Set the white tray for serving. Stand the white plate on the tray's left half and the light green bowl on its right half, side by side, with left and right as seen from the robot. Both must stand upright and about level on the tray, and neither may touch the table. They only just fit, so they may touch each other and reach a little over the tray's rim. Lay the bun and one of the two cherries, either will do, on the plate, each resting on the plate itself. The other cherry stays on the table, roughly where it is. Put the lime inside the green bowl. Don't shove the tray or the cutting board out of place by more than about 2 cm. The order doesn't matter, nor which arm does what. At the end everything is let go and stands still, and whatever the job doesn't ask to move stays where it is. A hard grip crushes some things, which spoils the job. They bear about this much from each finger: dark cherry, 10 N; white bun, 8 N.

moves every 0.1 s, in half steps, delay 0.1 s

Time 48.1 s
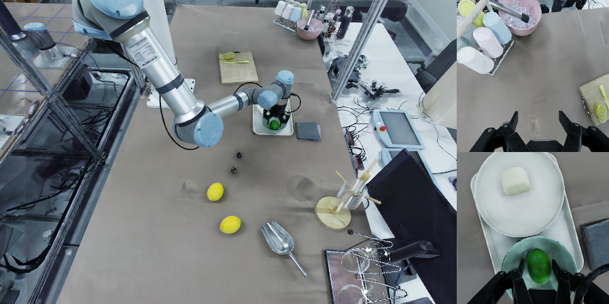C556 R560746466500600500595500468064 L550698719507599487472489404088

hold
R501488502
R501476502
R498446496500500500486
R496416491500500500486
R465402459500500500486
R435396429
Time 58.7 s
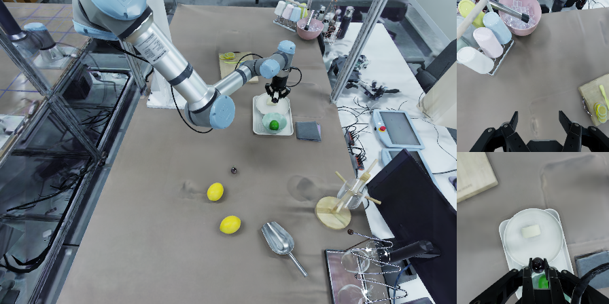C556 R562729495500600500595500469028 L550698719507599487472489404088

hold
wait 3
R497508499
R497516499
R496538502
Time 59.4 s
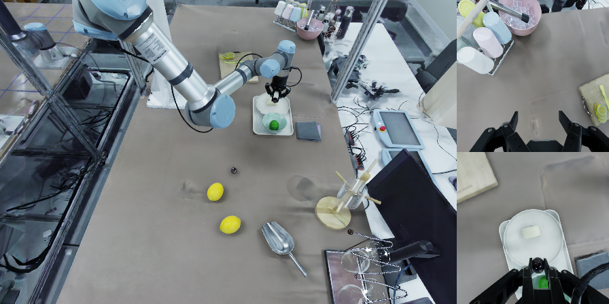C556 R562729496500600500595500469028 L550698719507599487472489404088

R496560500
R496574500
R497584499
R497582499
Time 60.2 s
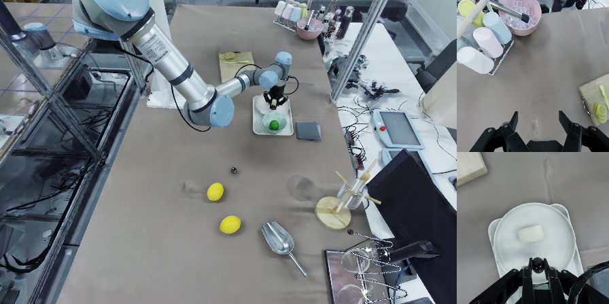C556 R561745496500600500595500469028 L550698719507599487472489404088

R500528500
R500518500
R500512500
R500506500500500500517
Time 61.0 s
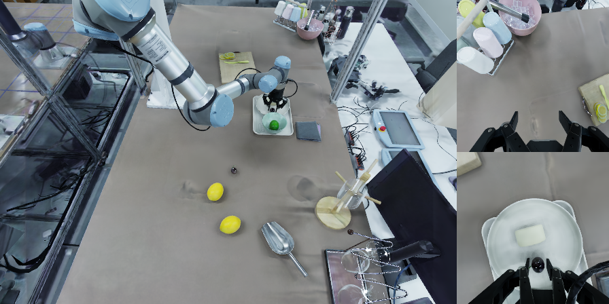C556 R561748496500600500595500469046 L550698719507599487472489404088

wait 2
R500488500
R500478500
R500448500
R502420499
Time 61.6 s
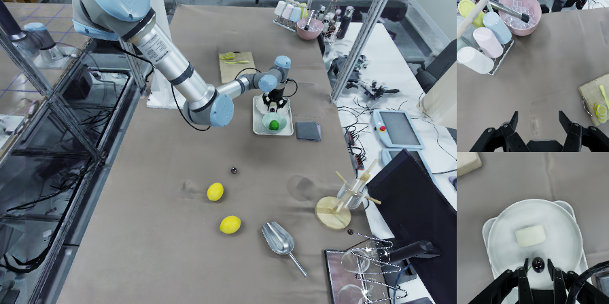C556 R561747497500600500595500469046 L550698719507599487472489404088

R503390496
R502370495
R500370496
R500378496
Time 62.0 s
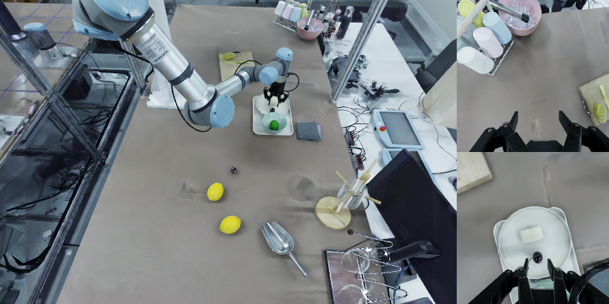C556 R561734497500600500595500469046 L550698719507599487472489404088

R500402496
R502426495
R502452495
R503470496
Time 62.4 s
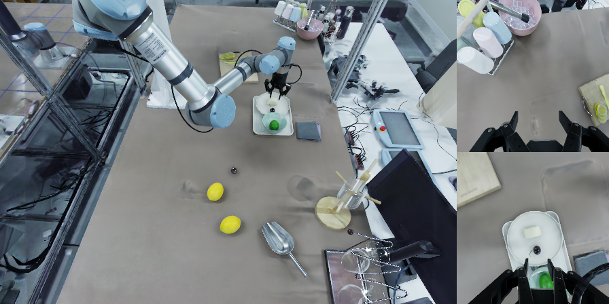C556 R561723496500600500595500469046 L550698719507599487472489404088

R502482499
R502488499
R502492499
R502494499
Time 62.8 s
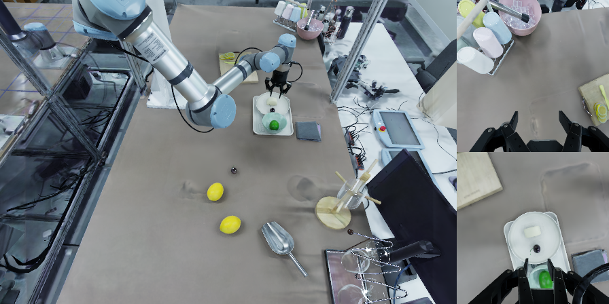C556 R561721496500600500595500469046 L550698719507599487472489404088

hold
hold
hold
hold
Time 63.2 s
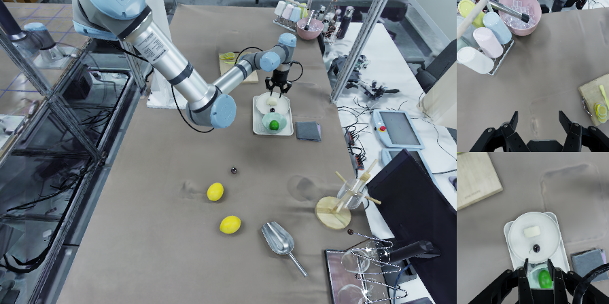C556 R561721496500600500595500469046 L550698719507599487472489404088

hold
hold
hold
hold
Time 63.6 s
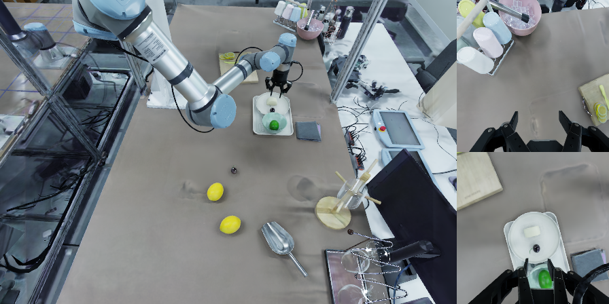C556 R561721496500600500595500469046 L550698719507599487472489404088

hold
hold
hold
hold
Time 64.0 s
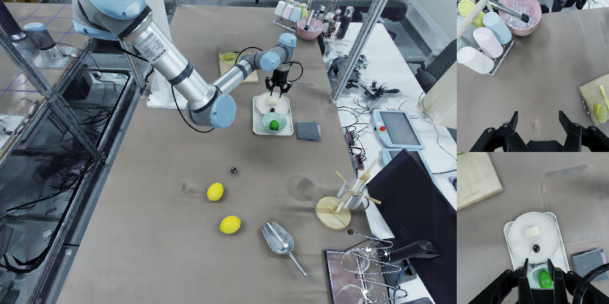C556 R562721496500600500595500469046 L550698719507599487472489404088

hold
hold
hold
hold
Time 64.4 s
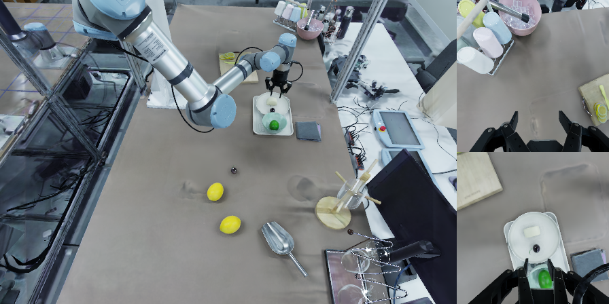C556 R562721496500600500595500469046 L550698719507599487472489404088

done
